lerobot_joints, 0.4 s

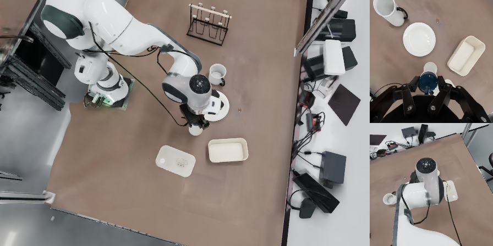R joints 0 -1 -14 -136 0 135 -62, 488 -119 176, 2 0 -100, 75 -66 2, 52. Camera 521 -478 1229, -7 30 -95, 97 24 0
{"j1.pos": 0.4, "j2.pos": -0.9, "j3.pos": -14.0, "j4.pos": -135.5, "j5.pos": -0.2, "j6.pos": 135.4, "j7.pos": -61.8, "grip.pos": 82}

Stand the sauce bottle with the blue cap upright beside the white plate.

{"j1.pos": 0.9, "j2.pos": 5.4, "j3.pos": -13.4, "j4.pos": -133.6, "j5.pos": 1.9, "j6.pos": 138.8, "j7.pos": -60.7, "grip.pos": 18}
